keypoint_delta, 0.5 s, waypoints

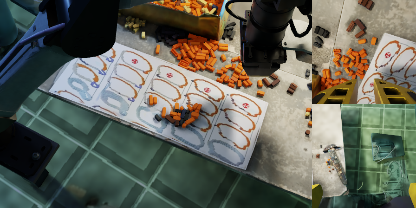R 429 401 203, 23 87 44, 88 1 -47, 94. L 171 624 372, 7 100 1, -5 2 -100, 17. Camera 717, 0 91 42, 100 0 0

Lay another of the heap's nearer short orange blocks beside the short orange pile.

R500500500 L501503500497500504497500495
